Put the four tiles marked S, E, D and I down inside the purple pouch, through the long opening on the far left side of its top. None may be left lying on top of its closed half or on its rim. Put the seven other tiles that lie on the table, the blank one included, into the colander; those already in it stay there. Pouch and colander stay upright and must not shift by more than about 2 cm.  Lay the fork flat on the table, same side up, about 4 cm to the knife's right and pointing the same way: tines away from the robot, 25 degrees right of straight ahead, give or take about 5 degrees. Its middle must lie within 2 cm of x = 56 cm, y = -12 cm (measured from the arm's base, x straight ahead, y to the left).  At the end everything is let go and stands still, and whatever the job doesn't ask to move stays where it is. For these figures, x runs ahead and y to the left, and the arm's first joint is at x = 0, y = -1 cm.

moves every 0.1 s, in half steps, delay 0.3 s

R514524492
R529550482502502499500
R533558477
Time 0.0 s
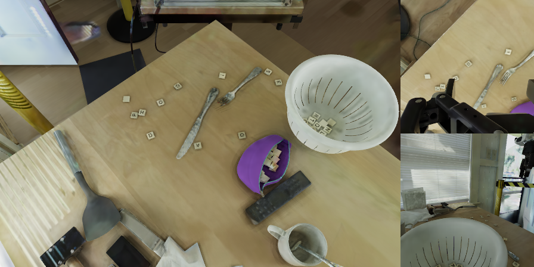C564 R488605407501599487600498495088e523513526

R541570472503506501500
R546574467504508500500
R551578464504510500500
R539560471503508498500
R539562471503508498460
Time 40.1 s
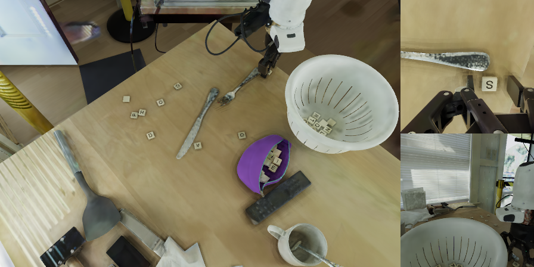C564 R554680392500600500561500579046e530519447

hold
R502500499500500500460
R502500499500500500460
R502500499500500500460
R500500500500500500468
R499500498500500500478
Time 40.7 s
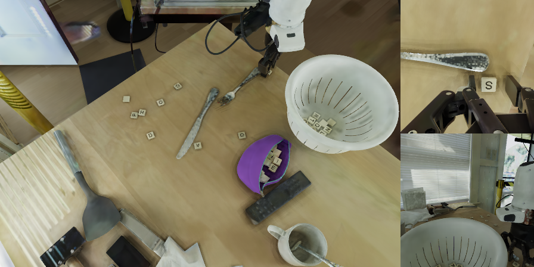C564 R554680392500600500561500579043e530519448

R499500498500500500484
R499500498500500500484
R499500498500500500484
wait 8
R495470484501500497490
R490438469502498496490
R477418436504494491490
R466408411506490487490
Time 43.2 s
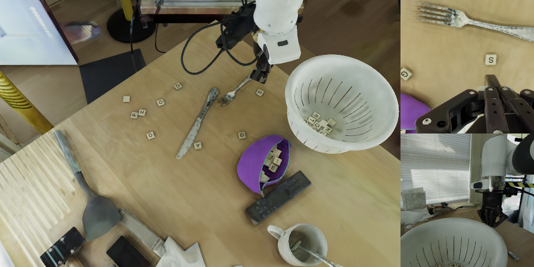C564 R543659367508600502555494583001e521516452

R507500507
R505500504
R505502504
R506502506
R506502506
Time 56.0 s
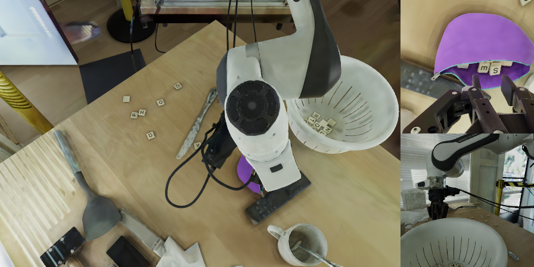C564 R540659308528595512542477588037e514563415

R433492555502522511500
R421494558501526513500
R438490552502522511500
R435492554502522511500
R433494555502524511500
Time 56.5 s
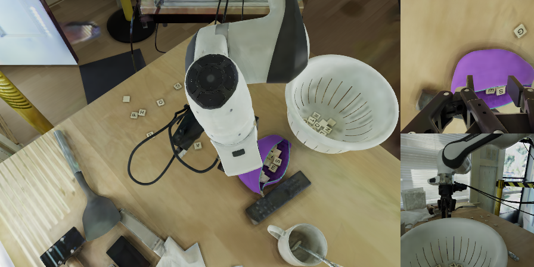C564 R524657312525597508553480583046e509553420

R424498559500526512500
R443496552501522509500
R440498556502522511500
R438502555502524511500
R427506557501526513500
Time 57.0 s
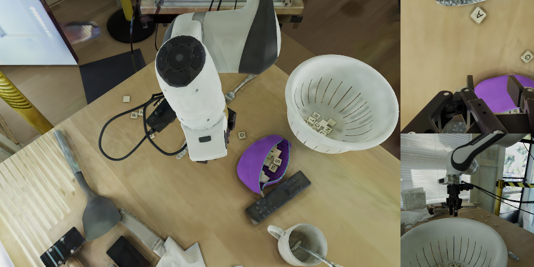C564 R510658316520598504564484575046e505547424

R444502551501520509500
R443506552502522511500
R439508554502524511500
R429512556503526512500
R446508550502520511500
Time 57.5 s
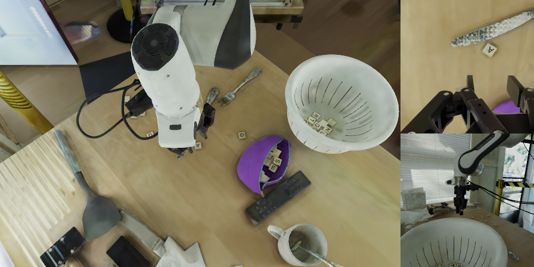C564 R498660321515599501573489568046e503543427

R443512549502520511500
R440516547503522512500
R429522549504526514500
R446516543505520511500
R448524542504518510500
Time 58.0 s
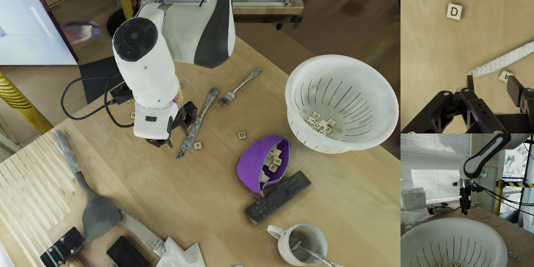C564 R484665326509600499582493557046e501542429

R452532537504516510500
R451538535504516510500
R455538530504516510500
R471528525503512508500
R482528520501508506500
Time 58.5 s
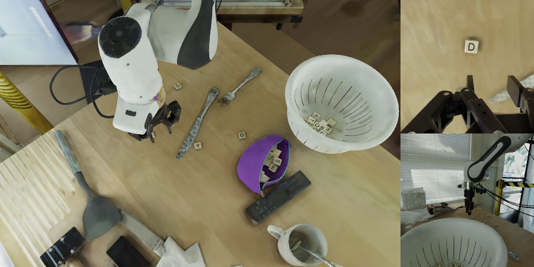C564 R472669331504600499588497547046e500542429

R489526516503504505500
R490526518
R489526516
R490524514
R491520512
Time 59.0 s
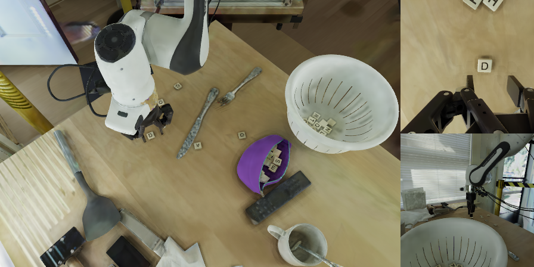C564 R467674333501600499590499543046e499544428

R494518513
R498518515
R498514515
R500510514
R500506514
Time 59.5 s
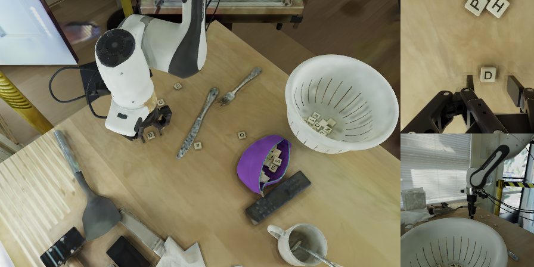C564 R466678335501600499591499542046e498546427

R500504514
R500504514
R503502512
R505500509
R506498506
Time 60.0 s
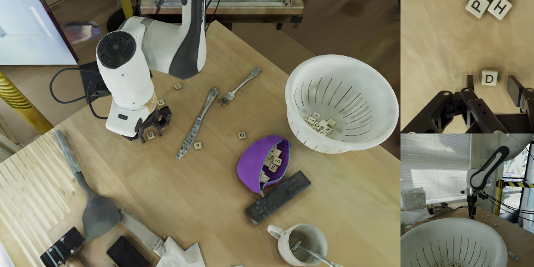C564 R465679335500600500590500543046e498546427

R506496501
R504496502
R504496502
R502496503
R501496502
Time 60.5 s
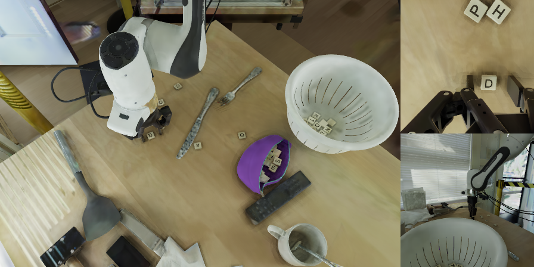C564 R465680336500600500591500542046e497546427

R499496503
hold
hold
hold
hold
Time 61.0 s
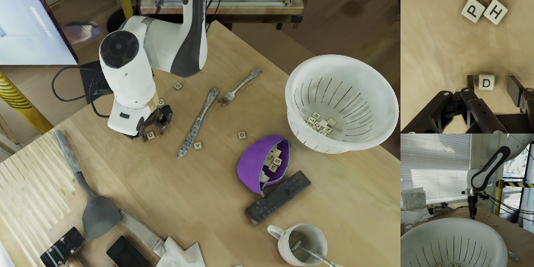C564 R466680336500600500591500542046e497546427

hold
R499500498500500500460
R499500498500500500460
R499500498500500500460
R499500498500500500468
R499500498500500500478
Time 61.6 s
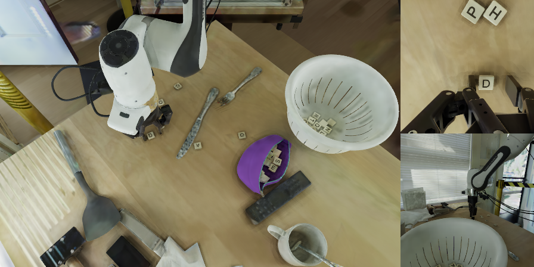C564 R466680337500600500591500542038e497546427

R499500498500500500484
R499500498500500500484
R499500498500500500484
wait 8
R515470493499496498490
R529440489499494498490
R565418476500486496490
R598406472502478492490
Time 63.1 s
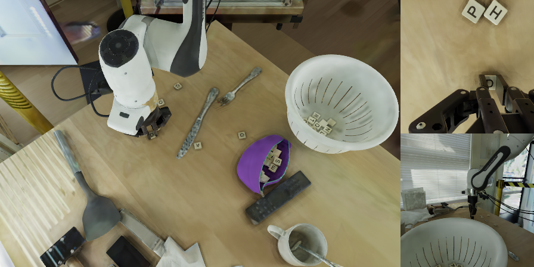C564 R466679336500600500591500542017e498545428

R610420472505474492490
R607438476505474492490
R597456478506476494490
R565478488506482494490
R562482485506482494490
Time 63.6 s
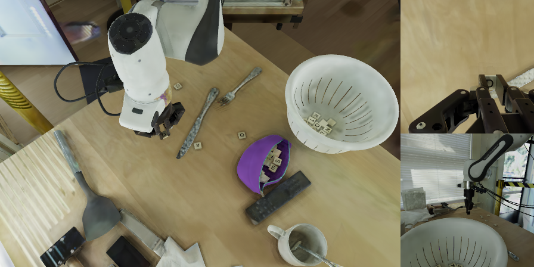C564 R478666330503600498587498549017e501540430

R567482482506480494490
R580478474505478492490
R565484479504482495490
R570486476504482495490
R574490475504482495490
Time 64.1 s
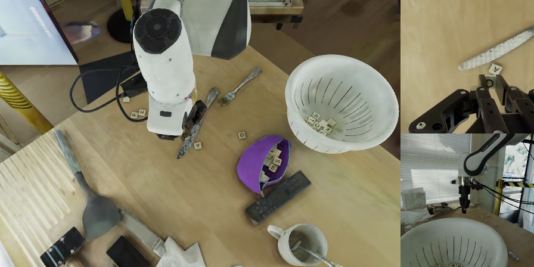C564 R492660326506600500581495558017e505538430

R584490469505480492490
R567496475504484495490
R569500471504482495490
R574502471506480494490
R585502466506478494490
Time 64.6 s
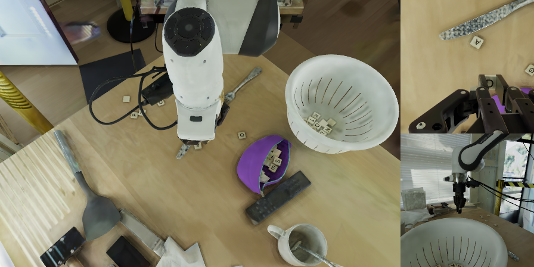C564 R504655322508600501576493564017e508538429

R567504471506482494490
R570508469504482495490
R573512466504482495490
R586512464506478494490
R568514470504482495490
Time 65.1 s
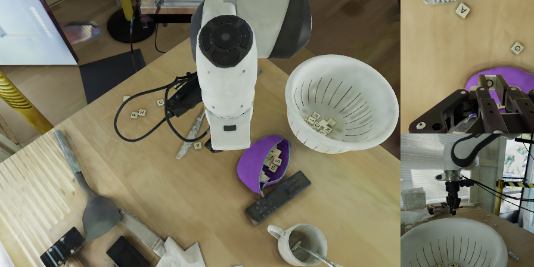C564 R518653318511599503570490571017e512541426

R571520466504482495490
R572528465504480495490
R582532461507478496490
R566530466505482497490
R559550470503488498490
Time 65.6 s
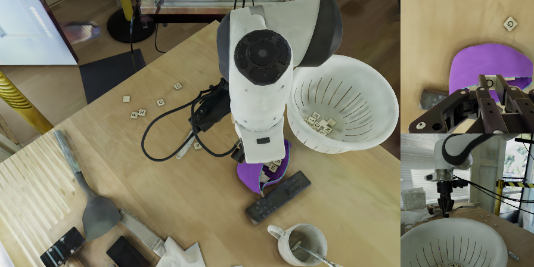C564 R531653313513599505563488577017e515547422

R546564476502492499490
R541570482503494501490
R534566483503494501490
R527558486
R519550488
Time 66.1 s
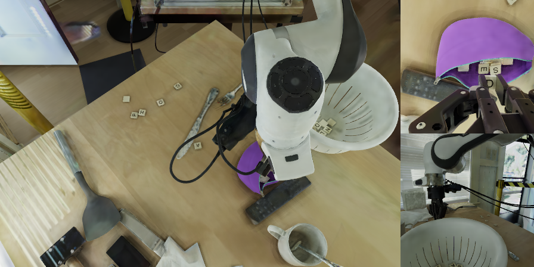C564 R543659309515598508557484581017e520557417

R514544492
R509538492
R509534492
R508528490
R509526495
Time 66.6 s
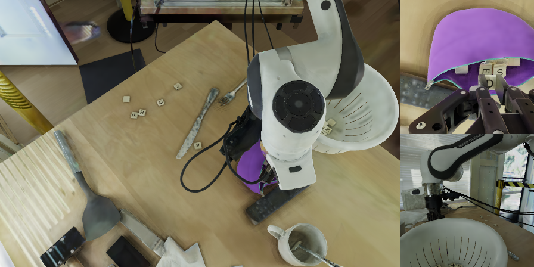C564 R547667308516598510555483581017e522564415

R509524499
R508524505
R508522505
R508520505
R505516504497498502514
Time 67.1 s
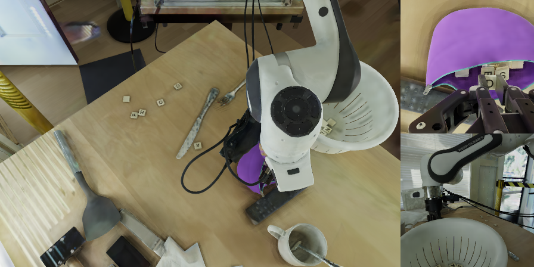C564 R547670308516598510556483581017e522565414

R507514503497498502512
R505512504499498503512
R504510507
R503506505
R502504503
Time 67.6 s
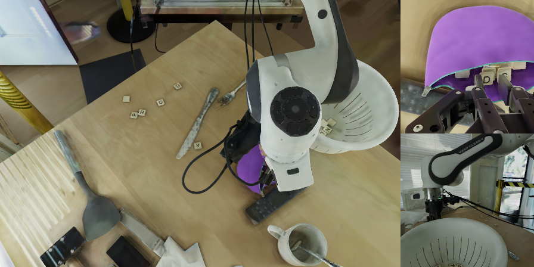C564 R547672308516598509556483582027e522565414

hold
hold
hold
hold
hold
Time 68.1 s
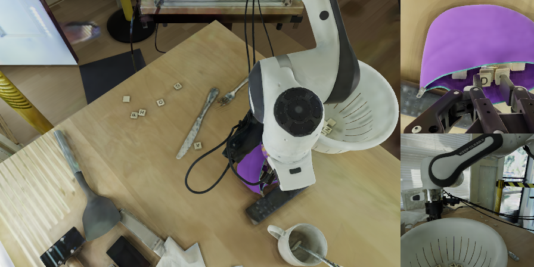C564 R548673309515598510555484582029e523565414

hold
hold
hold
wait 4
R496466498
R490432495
